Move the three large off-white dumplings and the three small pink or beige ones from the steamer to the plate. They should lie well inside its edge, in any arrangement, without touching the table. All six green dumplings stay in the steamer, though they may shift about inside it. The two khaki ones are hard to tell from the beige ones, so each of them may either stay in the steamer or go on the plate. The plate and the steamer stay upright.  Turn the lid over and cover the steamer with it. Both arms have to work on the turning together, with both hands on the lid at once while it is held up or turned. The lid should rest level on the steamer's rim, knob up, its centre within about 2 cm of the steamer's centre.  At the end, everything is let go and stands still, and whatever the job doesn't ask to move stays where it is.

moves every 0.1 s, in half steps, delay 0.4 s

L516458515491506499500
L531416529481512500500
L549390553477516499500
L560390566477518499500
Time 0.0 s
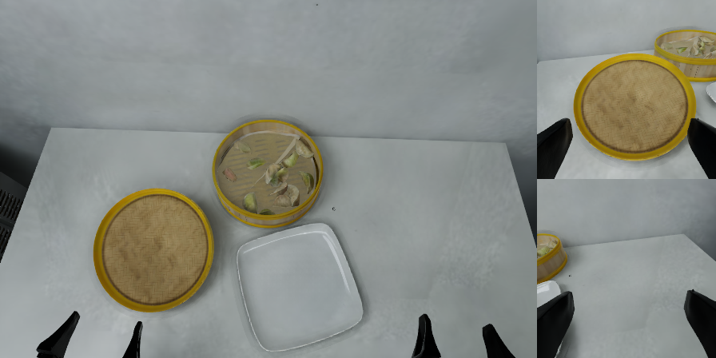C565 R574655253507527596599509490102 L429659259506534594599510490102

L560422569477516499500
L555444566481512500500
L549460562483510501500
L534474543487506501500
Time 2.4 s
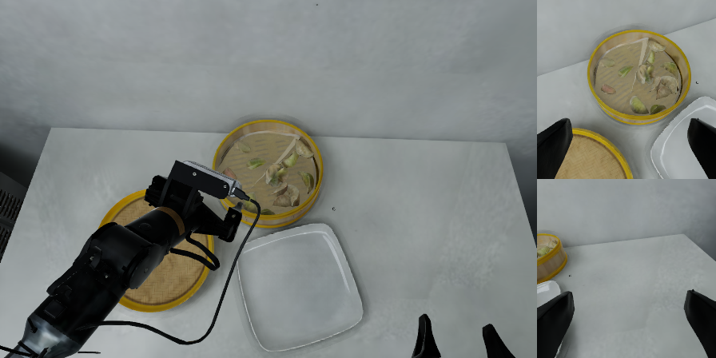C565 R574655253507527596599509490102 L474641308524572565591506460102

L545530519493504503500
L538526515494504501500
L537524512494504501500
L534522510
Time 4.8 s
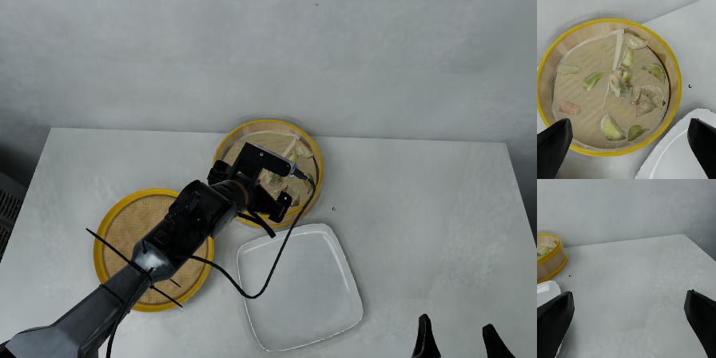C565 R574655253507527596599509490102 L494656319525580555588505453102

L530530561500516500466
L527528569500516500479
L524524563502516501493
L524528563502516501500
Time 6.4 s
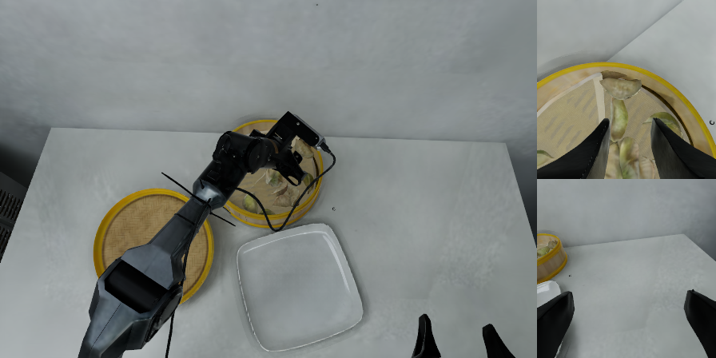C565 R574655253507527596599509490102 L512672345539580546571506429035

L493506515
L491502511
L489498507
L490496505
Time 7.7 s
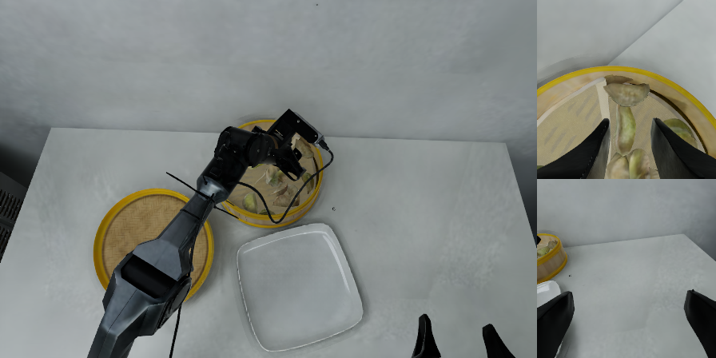C565 R574655253507527596599509490102 L512675348540580545569506428035

L504542517
L501548510
L500542504
L501536506
L501534506
L501526506
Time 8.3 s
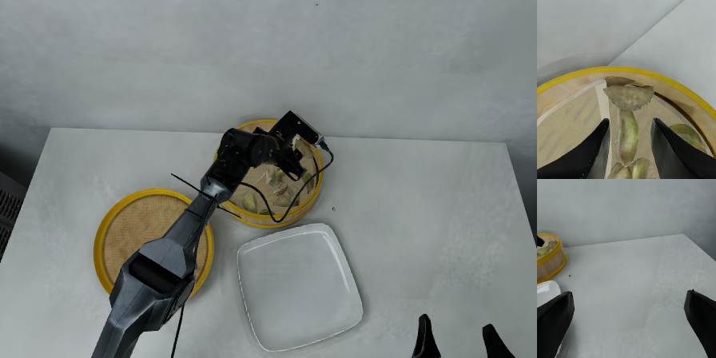C565 R574655253507527596599509490102 L513679350540580545569505428035

L501528503
L499530502
L499532502
L501530503
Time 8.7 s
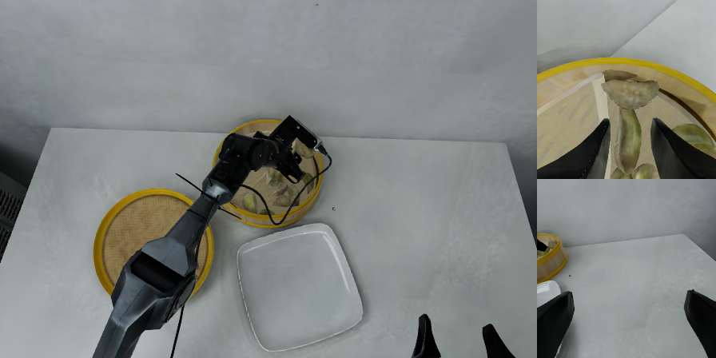C565 R574655253507527596599509490102 L513684350540580545569505428035

L501526503
L499522502
L499518502
L499514502
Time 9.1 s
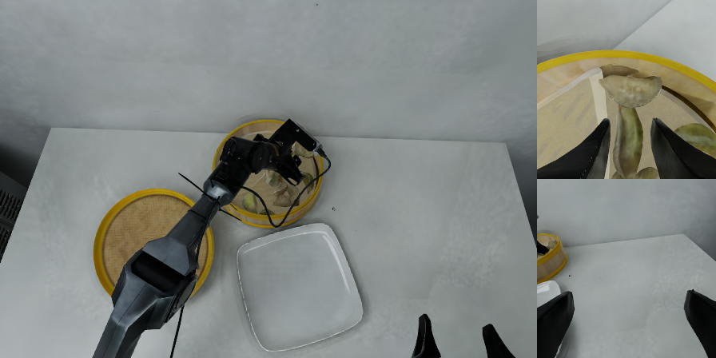C565 R574655253507527596599509490102 L513686350540580545569505428035

L499512502
L499512502
L499512502
L499512502
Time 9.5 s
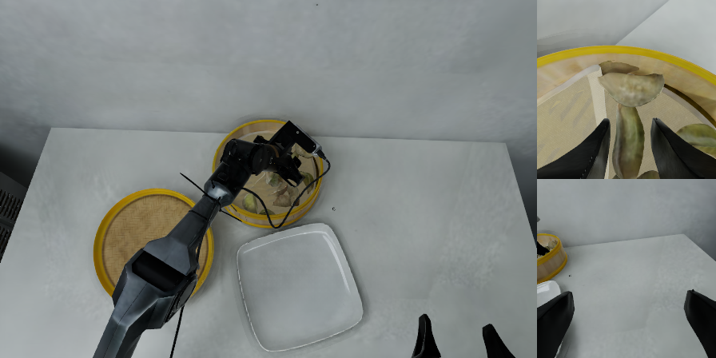C565 R574655253507527596599509490102 L513688350540580545569505428035

L500508500
L500504500
hold
hold
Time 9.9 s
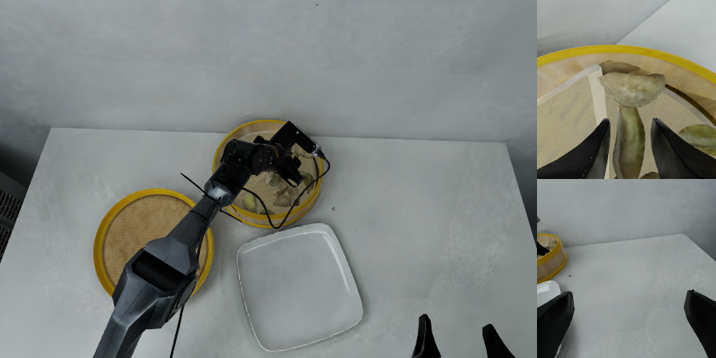C565 R574655253507527596599509490102 L513689351540580545569506428035

L500500500501502498495
L500500500500502500495
L498500499500500500492
L498500499500500500492
L498500499500500500492
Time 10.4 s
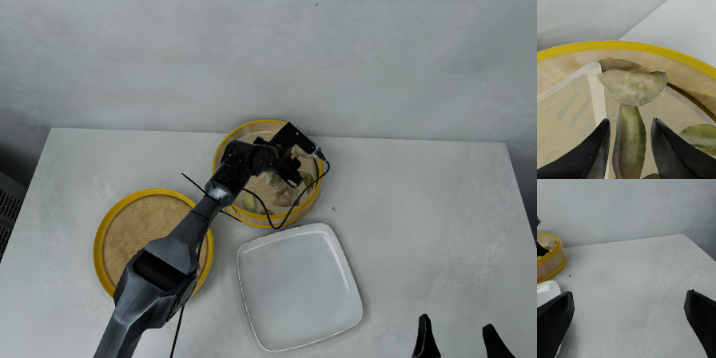C565 R574655253507527596599509490102 L513689351540580545569505428033

L498500499500500500492
L498500499500500500495
L498500499500500500495
L498486499500500500506
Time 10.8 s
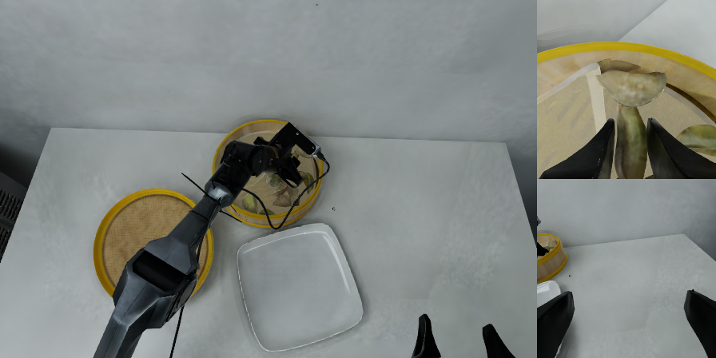C565 R574655253507527596599509490102 L514689351541579545569505428026

L498472499
L480470509
L466468521
L467472522
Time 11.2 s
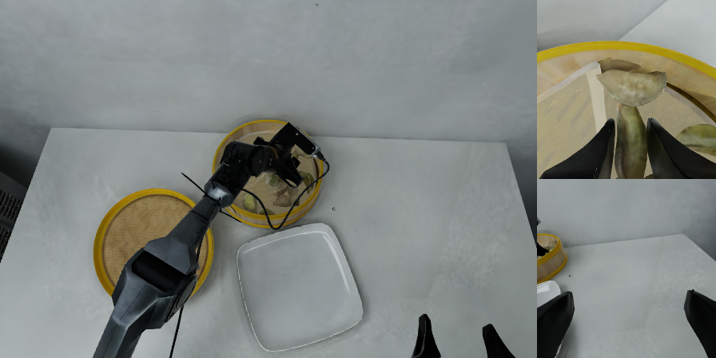C565 R574655253507527596599509490102 L513689351541579545569505428026

L469478523
L475484517
L479486515
L481490514
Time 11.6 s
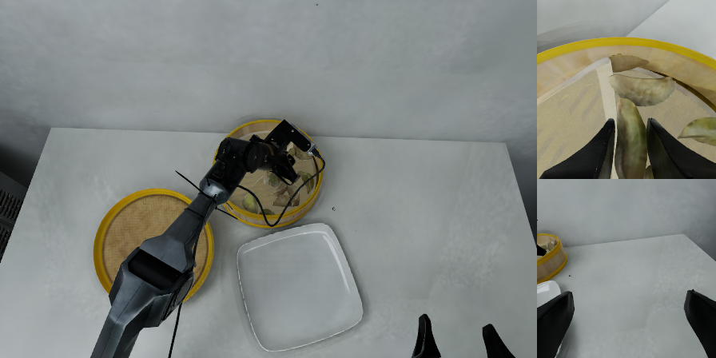C565 R574655253507527596599509490102 L509688352540580544569505428026

L485490512
L490492508
L494500506
L497504505
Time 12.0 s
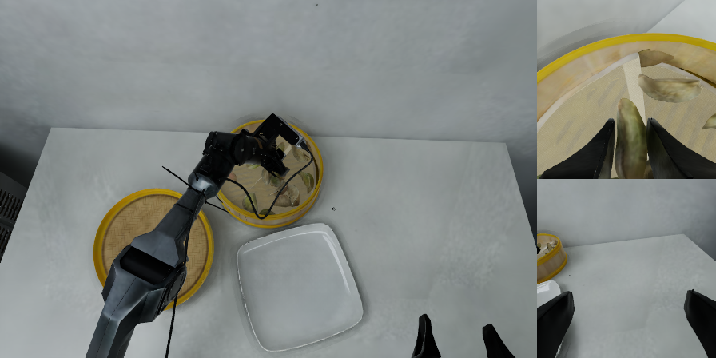C565 R574655253507527596599509490102 L504687355540580545569505428026

L497508505
L500508504
L502504504
L503500502
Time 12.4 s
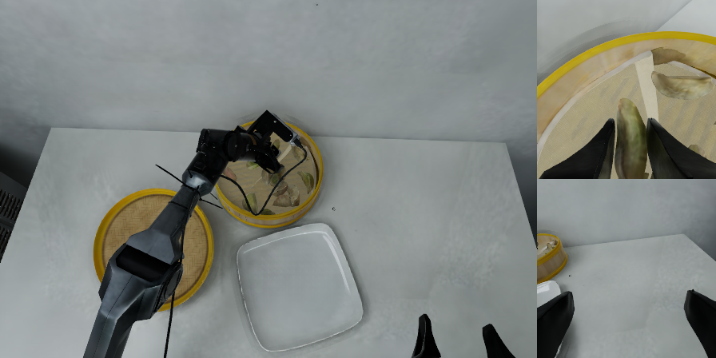C565 R574655253507527596599509490102 L502687356540580545569505428026

L505498503
L505496503
L505496503
L504496505
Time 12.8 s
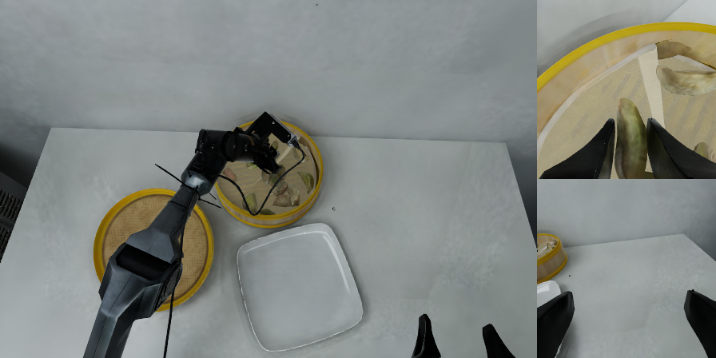C565 R574655253507527596599509490102 L501689356540580544569505428026

L503496502
L503496502
L502496501
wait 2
L500492500499500502514
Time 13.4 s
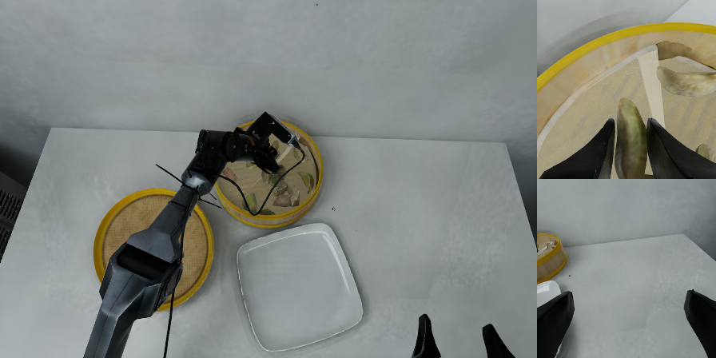C565 R574655253507527596599509490102 L501689357541580545569505428026

L500486500499500502512
L497464493499500502507
L491452485
L487438483
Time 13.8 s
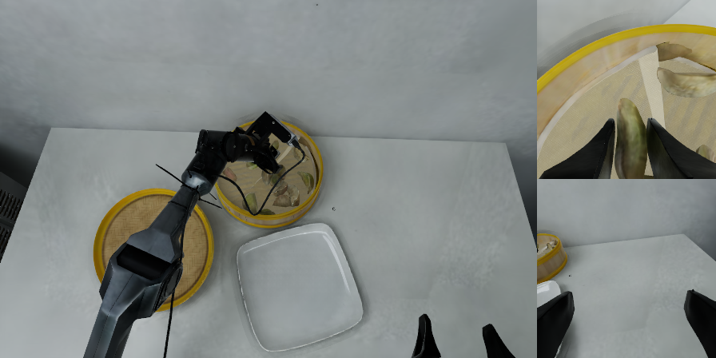C565 R574655253507527596599509490102 L501688357541579545569505428029

L488428481
L491454485
L492478490
L492494495
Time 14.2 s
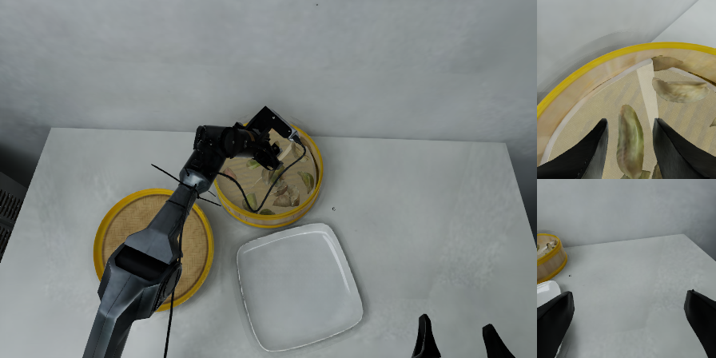C565 R574655253507527596599509490102 L502682357542579546569505428038

L493500496
L493498496
L495498497
L497498498
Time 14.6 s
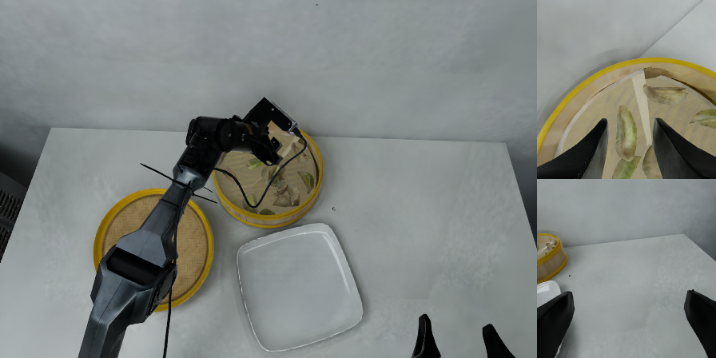C565 R574655253507527596599509490102 L501675355542579545569505428038

hold
hold
hold
L498504499
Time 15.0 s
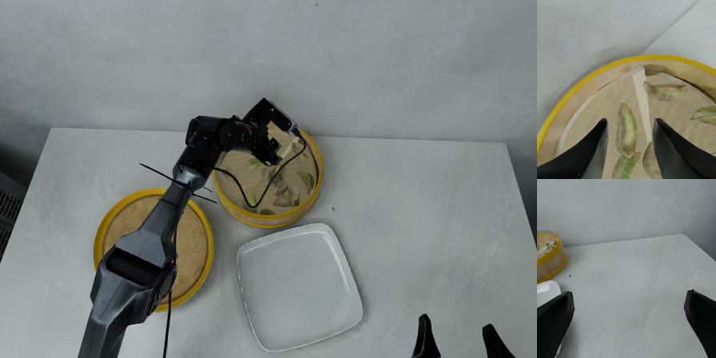C565 R574655253507527596599509490102 L501675355541580545569506428038

L500504500
hold
hold
L490500496498486499495
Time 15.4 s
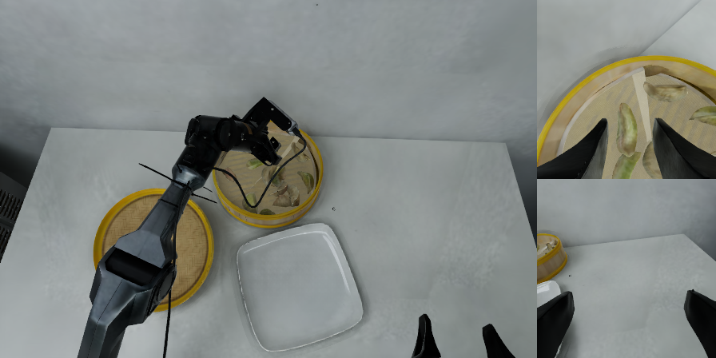C565 R574655253507527596599509490102 L501674355541580545569506428038

L481498493498470496495
L475492491499458494494
L475486494502452494500
L479484492502454494500
L483486489502454494500
L481488488500454496500
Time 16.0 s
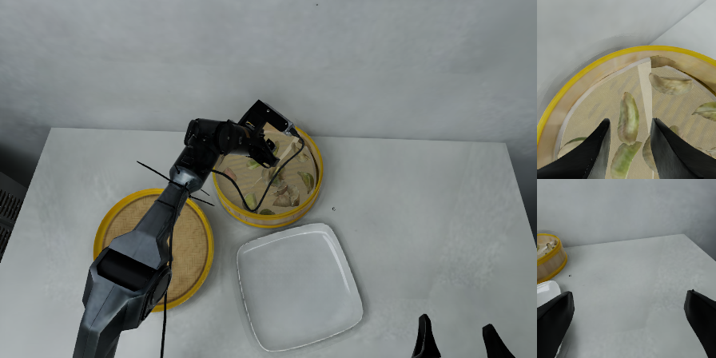C565 R574655253507527596599509490102 L496676353534581547578503438032

L480488490500454496500
L479488489500454496500
L479488489500454493500
L478488486500454493500
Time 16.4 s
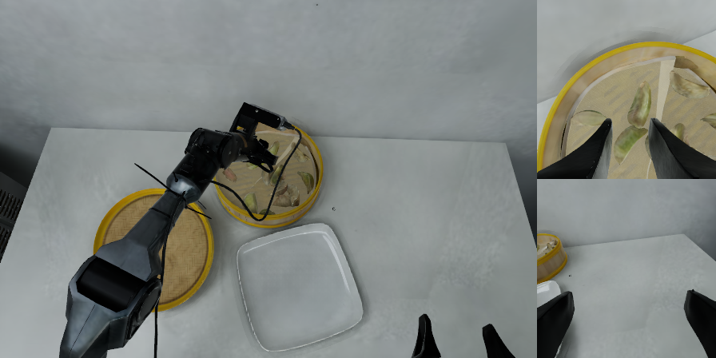C565 R574655253507527596599509490102 L491674351521582554592501461031

L479490484499454494500
L476494482498454496500
L475498479497454498500
L475500479497454498500
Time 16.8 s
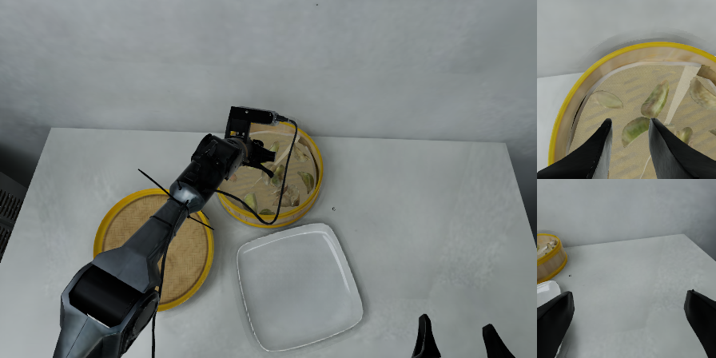C565 R574655253507527596599509490102 L486673349509582557599499484031

L473502478495454497500
L474502481496454495500
L474502481498456496500
L486498489499470497500
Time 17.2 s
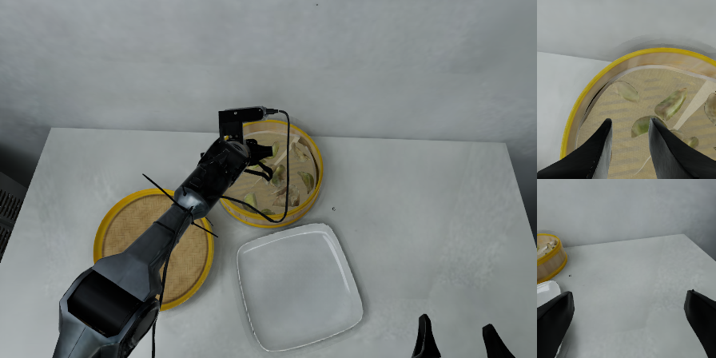C565 R574655253507527596599509490102 L480672346494583556599497515031

L489502491498474499500
L491506492498474499500
L489510491498472499500
L494512494499482502500
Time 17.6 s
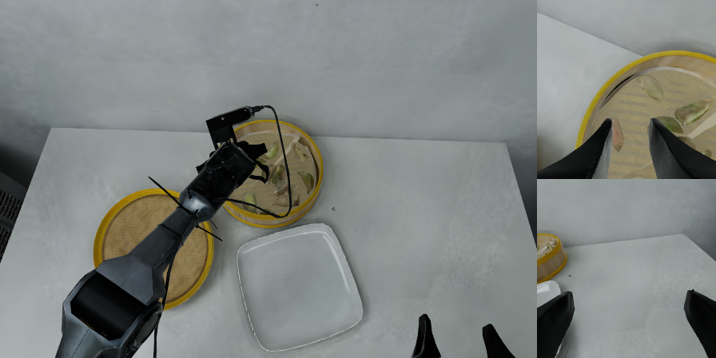C565 R574655253507527596599509490102 L475672342483584551593496537031

L497512493499484502500
L499514494497482501500
L497516493498478499500
L496516495498480499500
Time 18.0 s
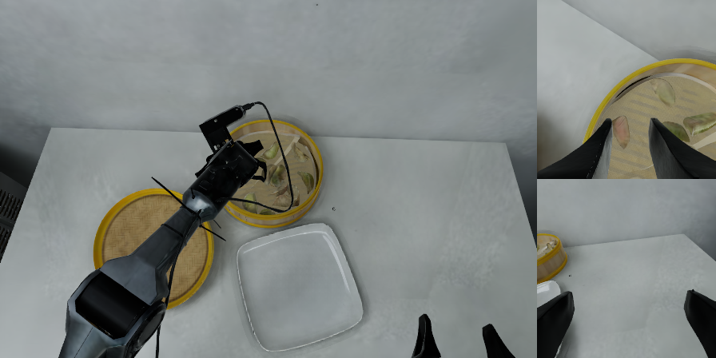C565 R574655253507527596599509490102 L473672341477585548586495551031

L498512496499486502500
L501508498
L504504498
L506504499
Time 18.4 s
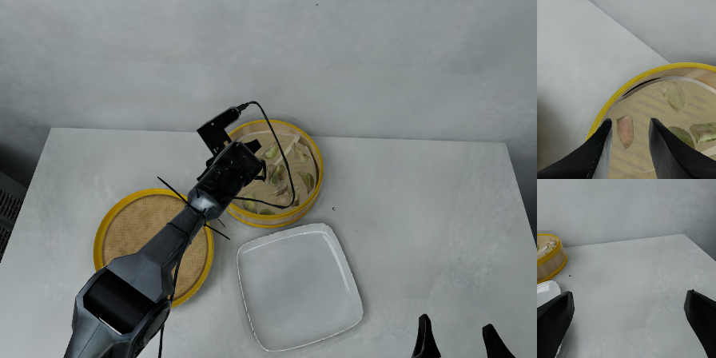C565 R574655253507527596599509490102 L471674339472585544579495561031

L507504500
L506504502
L504504500
hold
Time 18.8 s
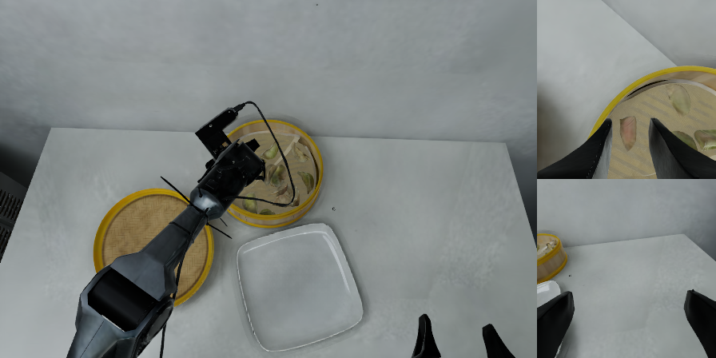C565 R574655253507527596599509490102 L471675339470585543577494564031

hold
hold
hold
L506524499494502501500
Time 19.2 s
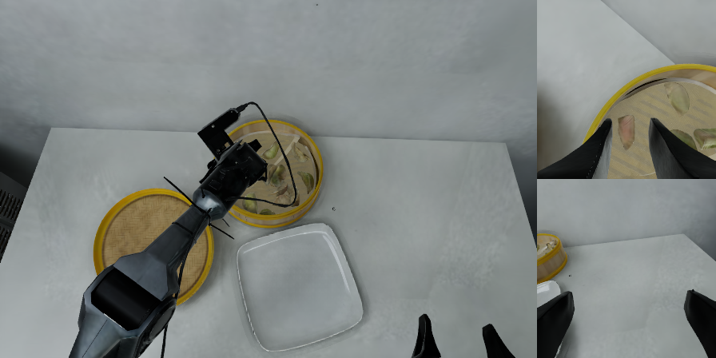C565 R574655253507527596599509490102 L471675339470585543577495564031

L510544499492502502500
L508548498491502504500
L505546496489500502500
L503538495492500502500
L502532497493500500500
L502528497493500500500
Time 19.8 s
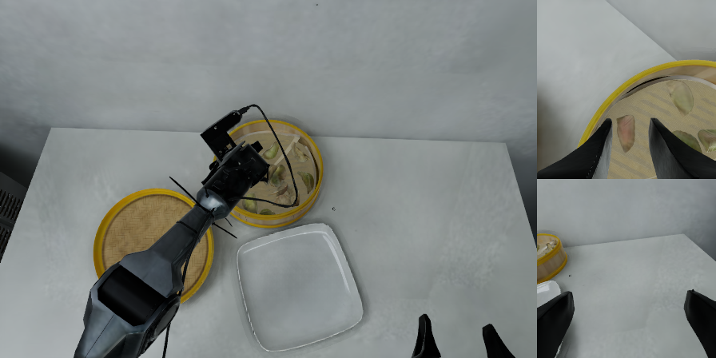C565 R574655253507527596599509490102 L472680340469586541577498563031

L504520498
L502518497
L502518497
L502520497495500497500
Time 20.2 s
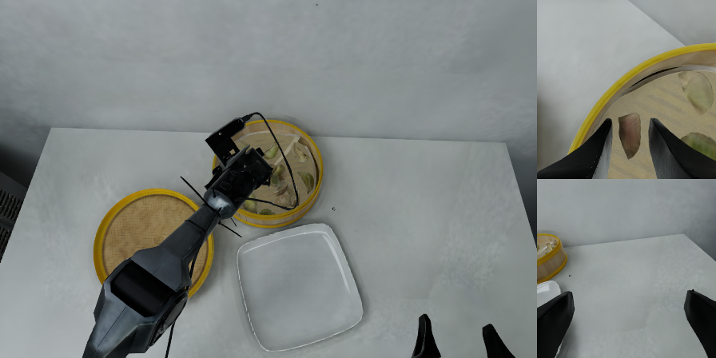C565 R574655253507527596599509490102 L472685339467586538577502564031

L502524497494500498500
L501522498
L501514498
L501508498
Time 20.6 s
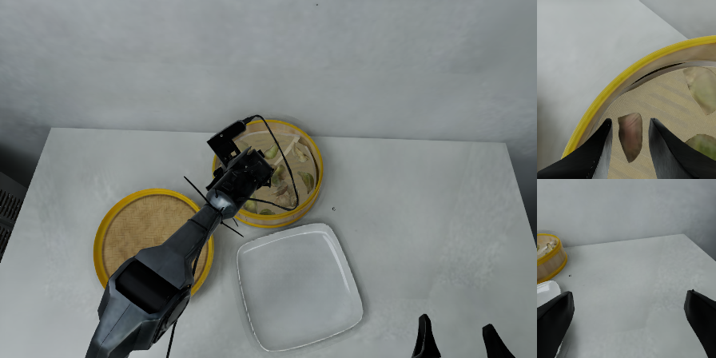C565 R574655253507527596599509490102 L472688339466587537577503564031

L501508498
L499508497
L499508497
L499508497
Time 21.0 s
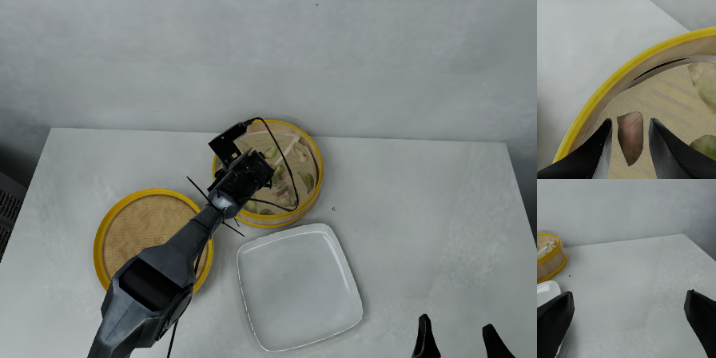C565 R574655253507527596599509490102 L472690339466587536577504563031

L499508497
L499506497
L499506497
L499506497
L501506498
L501506498
L499504497
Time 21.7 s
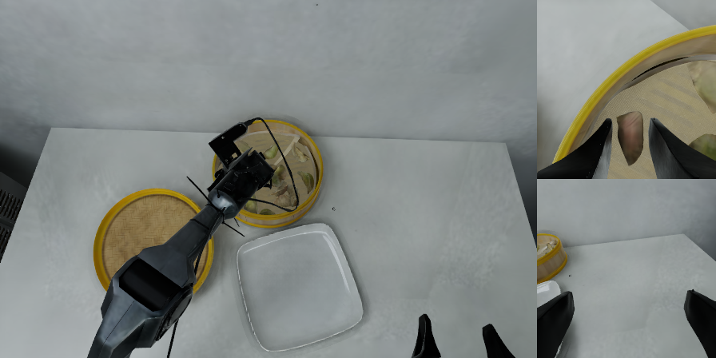C565 R574655253507527596599509490102 L472690339466587536578504563031

L498504499
L500504500
L499504497
L499504497
L498504499
L498504499
hold
L501504498499500502495
L498504499499500502495
L500502500500500500492
L502502501500500500492
L500502500500500500492
L502502501500502500492
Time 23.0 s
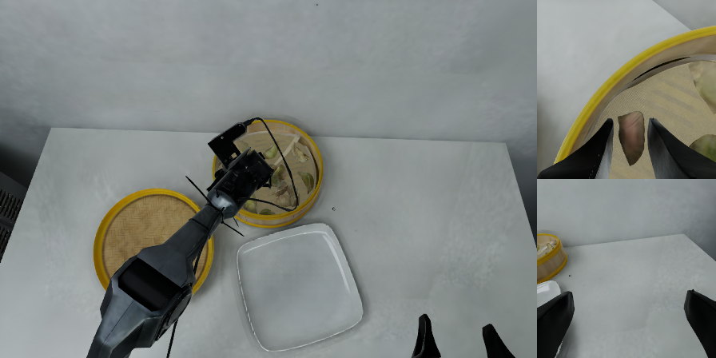C565 R574655253507527596599509490102 L472690339467587535577504563028

L502502501500502500492
L502502501500502500495
L502502501500500500495
L502476501506500499506
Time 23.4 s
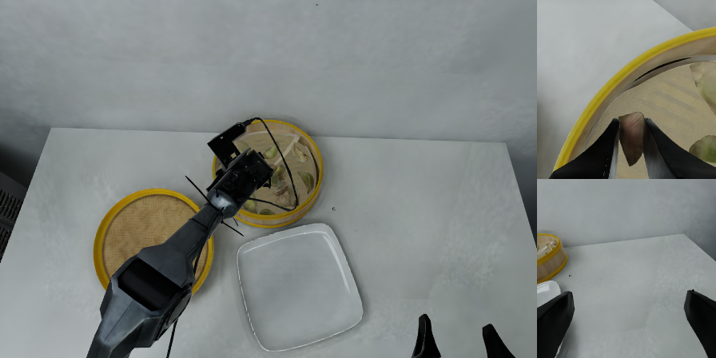C565 R574655253507527596599509490102 L472690339466587535577504563019

L500450500509500496500
L502414497508514498500
L504380493506524499500
L528366478507536500500
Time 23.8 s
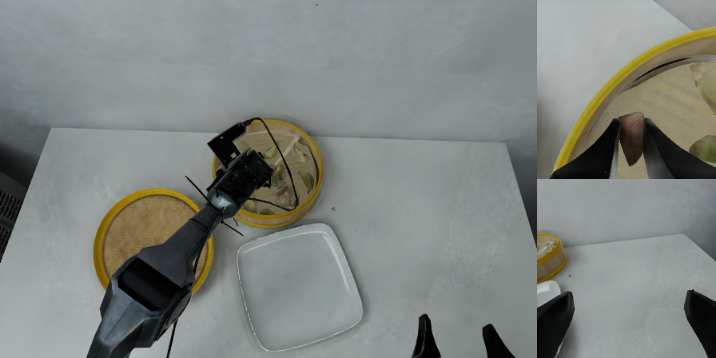C565 R574655253507527596599509490102 L472690339466587535577504563019

L546370458506538502500
L560402443505536503500
L562428440503532502500
L553444446503526502500
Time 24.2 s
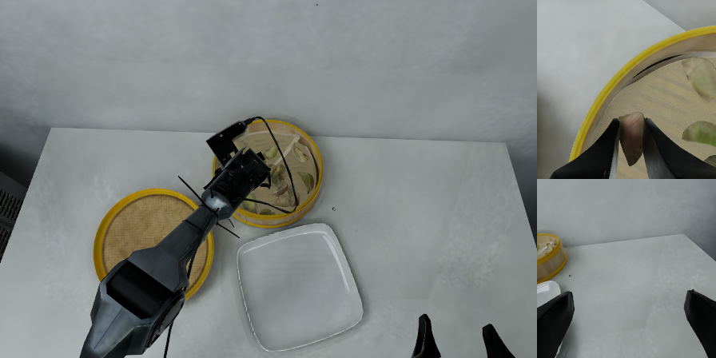C565 R574655253507527596599509490102 L473683337470588537582504557019

L532450468506516499500
L526450478508514498500
L525450483508514498500
L526452481508514498500
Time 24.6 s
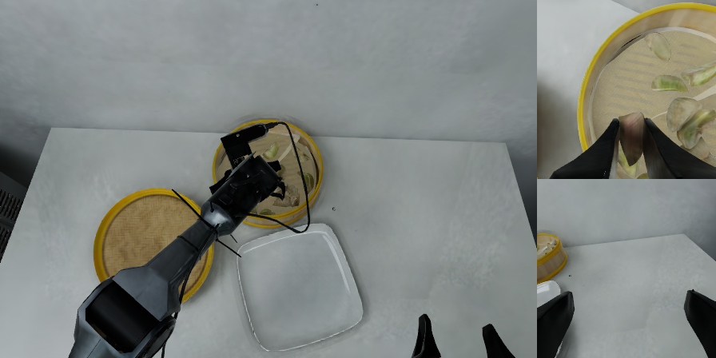C565 R574655253507527596599509490102 L482674329477589540591506540019

L525452483508512498500
L522452488509510496500
L518452490509508496500
L517452492509508496500
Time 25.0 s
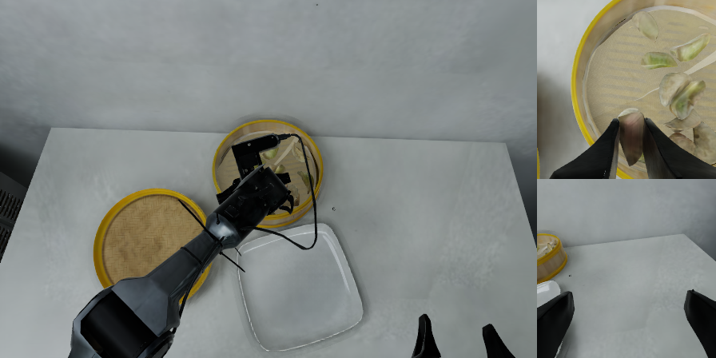C565 R574655253507527596599509490102 L486673324479589541594507533019

L517454492509508496500
L517454492509508496500
L515454495509506496500
L509454501509504496500
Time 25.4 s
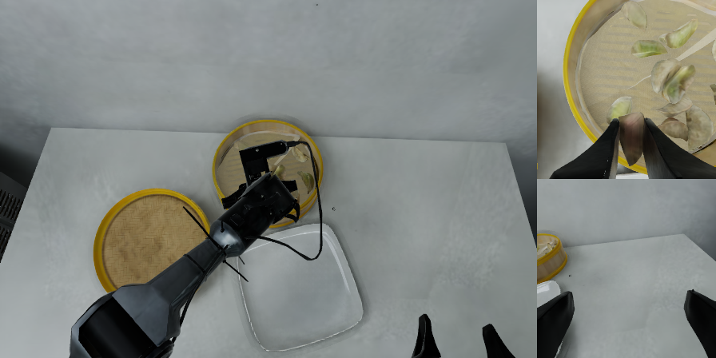C565 R574655253507527596599509490102 L489672321481589541596507529019

L505454503509504496500
L504454505509504496500
L504454505509502496500
L504456505509502496500
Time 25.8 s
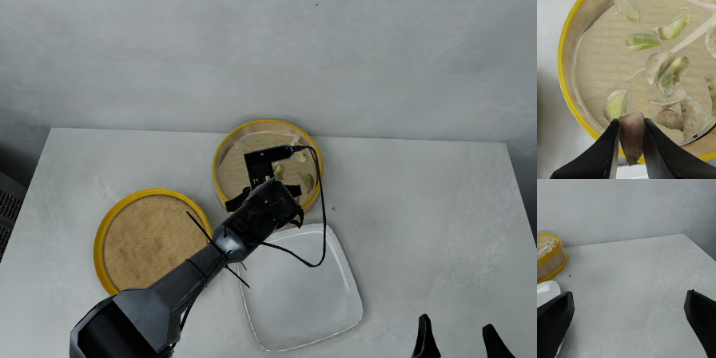C565 R574655253507527596599509490102 L491672319482589542596507526019

L504462505507502497500
L501474506
L500484504
L496492502
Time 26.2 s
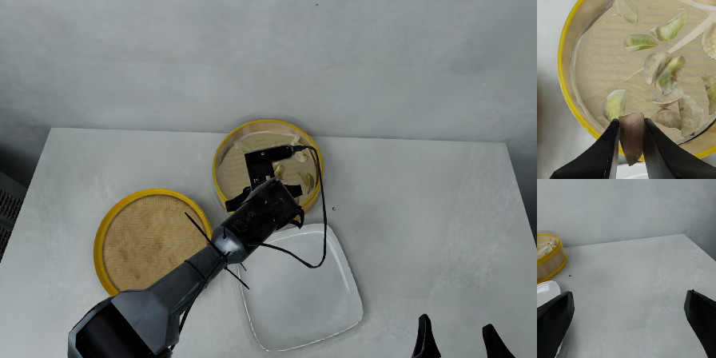C565 R574655253507527596599509490102 L492671319483589543597506525019

L496498500
hold
hold
hold
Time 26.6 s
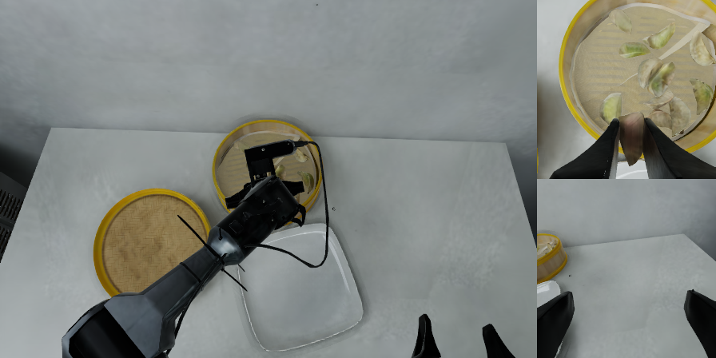C565 R574655253507527596599509490102 L493667319485588545597504525019

hold
L514502474500508500500
L527502446500516500500
L540504430500522500500
L544508426501526498500
L544510426499526497500
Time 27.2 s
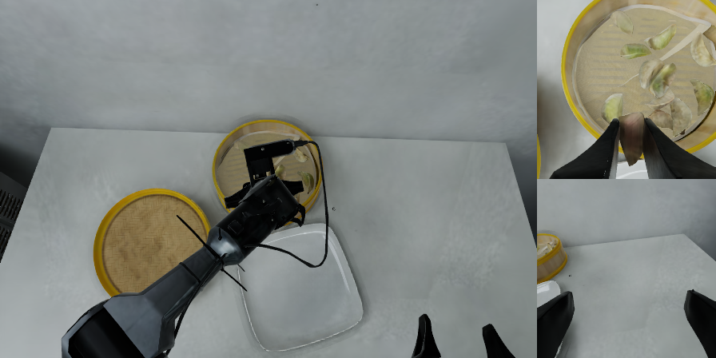C565 R574655253507527596599509490102 L492666319484588545597505524019

L543512428499524497500
L543520428499524497500
L543530428499526497500
L540534433499524497500
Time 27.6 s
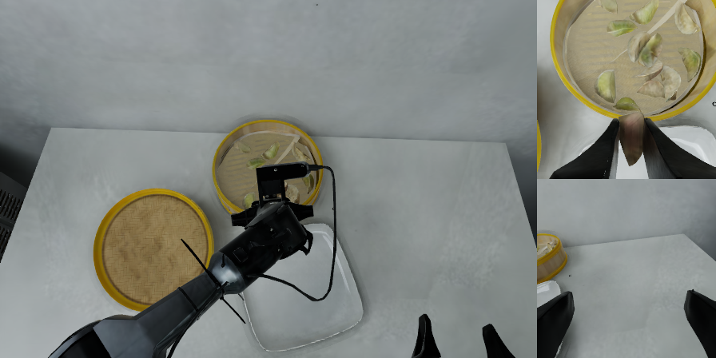C565 R574655253507527596599509490102 L498666308489588546599506512019

L534552446499524497500
L530566457501524498500
L525572464501524498500
L517574477499520497500
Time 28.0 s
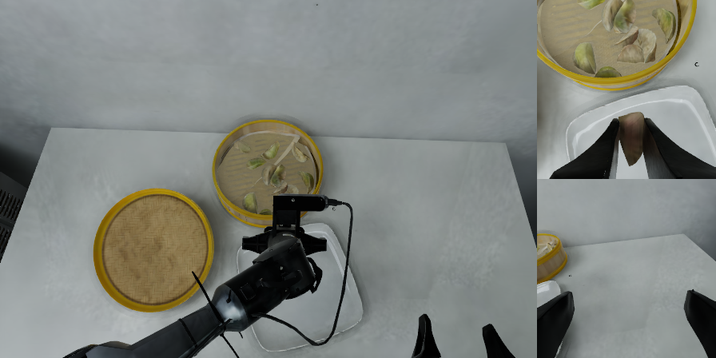C565 R574655253507527596599509490102 L504669296496588547600506498019

L512574489498514499500
L508568495498508499500
L505560496498506499500
L502550497
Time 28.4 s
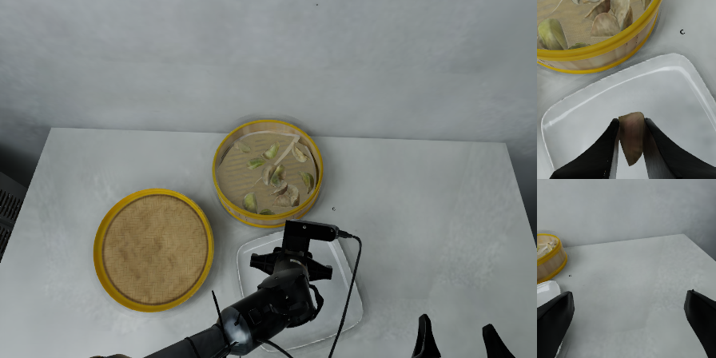C565 R574655253507527596599509490102 L509677289503588547599506484019

L502544497498504499500
L499534497
L499530497
L498530499
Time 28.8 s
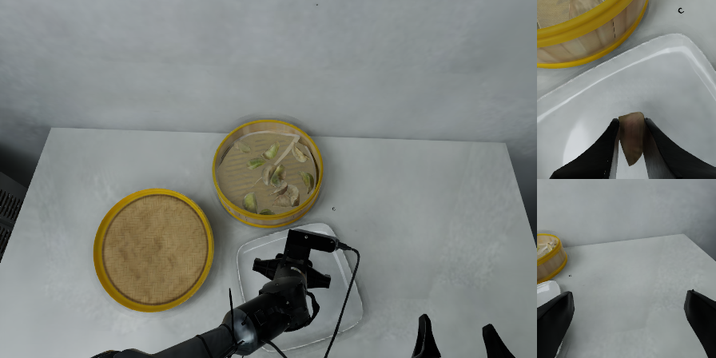C565 R574655253507527596599509490102 L510686288505588547597506478019

L497534498
L497534498
L497534498
L497526498
